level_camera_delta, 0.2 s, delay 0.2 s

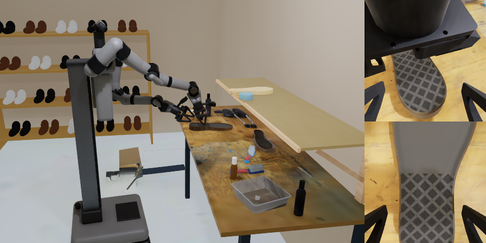R 129 761 2090, 29 96 5, 13 1 -99, 88. L 56 740 2086, 89 41 -22, -24 1 -97, 89. Base. Camera 812, 0 34 94, 100 0 0

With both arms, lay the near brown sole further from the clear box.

R501468492499500497502 L485478498499500500501 B500500500
